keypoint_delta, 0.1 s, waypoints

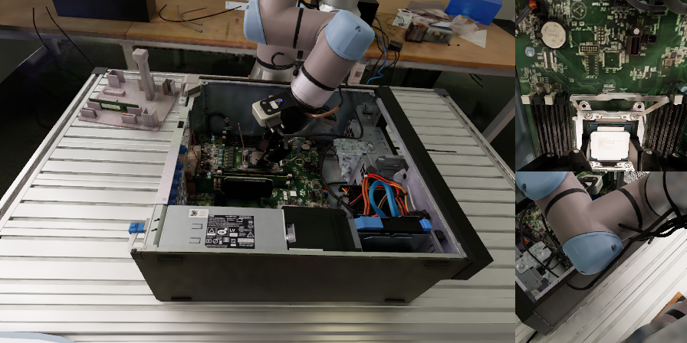R 49 466 488, -40 91 -1, 2 0 -100, 46. Camera 504, 6 73 68, 100 -8 0

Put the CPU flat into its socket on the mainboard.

R500500499501501496500501505
